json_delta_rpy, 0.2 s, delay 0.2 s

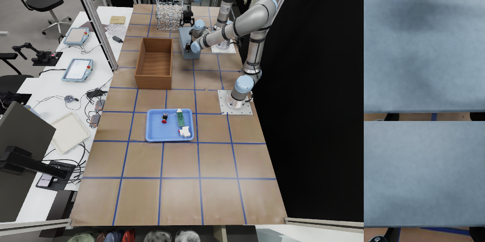R 374 -468 94, -5 32 -95, 99 14 0, 88. L 326 -132 91, 4 -31 -95, -99 -14 0, 88. Camera 468 1133 999, -4 -50 -86, -100 0 4

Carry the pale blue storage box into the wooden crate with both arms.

{"right": {"position": {"x": 0.1, "y": 0.1, "z": 1.1}}, "left": {"position": {"x": 0.2, "y": 0.0, "z": 1.1}}}
